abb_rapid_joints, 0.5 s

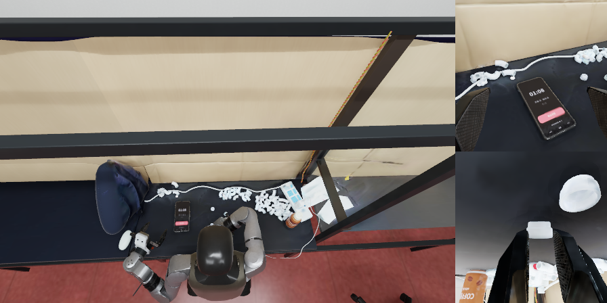R joints -90 -11 110 -15 24 89 42, 221 -87 18, 25 -43 -87, 86 51 -1, 18. L joints 15 17 73 -37 -21 44 -83, 168 273 184, 89 -38 -23, -39 -92 4, 82. Camera -81 -13 1233, 53 -3 -85, -1 -100 2
T_ROB_R: MoveAbsJ [-90.1,-11.4,109.9,-14.6,24.2,89.0,41.6], vmax, fine, tool0;
T_ROB_R: g_MoveTo 17.5;
T_ROB_L: MoveAbsJ [15.1,17.5,72.7,-37.5,-21.5,44.0,-82.9], vmax, fine, tool0;
T_ROB_L: g_MoveTo 82.2;

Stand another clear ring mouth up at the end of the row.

T_ROB_R: g_MoveTo 34.5;
